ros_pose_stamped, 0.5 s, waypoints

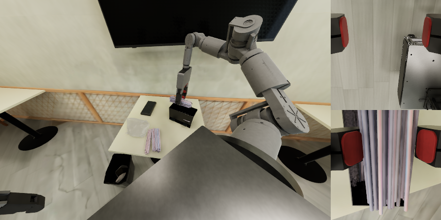R 560 -559 214, 1 0 -100, 38 -93 0, 38. L 458 420 173, -1 -3 -100, 0 -100 3, 106. Base. Head -38 42. Camera 121 -35 717, 58 -46 -67, -62 -78 0
right_pose: {position: {x: 0.5603, y: -0.5591, z: 0.2138}, orientation: {x: -0.981, y: -0.193, z: -0.004, w: 0.000}}
right_gripper: {position: 0.0385}
left_pose: {position: {x: 0.4584, y: 0.4197, z: 0.1732}, orientation: {x: 1.000, y: -0.002, z: -0.006, w: 0.017}}
left_gripper: {position: 0.1060}
base: {forward: 0.0000, left: 0.0000, turn_left: 0.000}
head: {pan: -0.661, tilt: 0.733}

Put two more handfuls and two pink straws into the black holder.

right_pose: {position: {x: 0.5532, y: -0.5629, z: 0.1825}, orientation: {x: -0.981, y: -0.193, z: -0.032, w: 0.006}}
right_gripper: {position: 0.0285}
left_pose: {position: {x: 0.4585, y: 0.4196, z: 0.1732}, orientation: {x: 1.000, y: -0.002, z: -0.006, w: 0.017}}
base: {forward: 0.0000, left: 0.0000, turn_left: 0.002}
head: {pan: -0.659, tilt: 0.731}
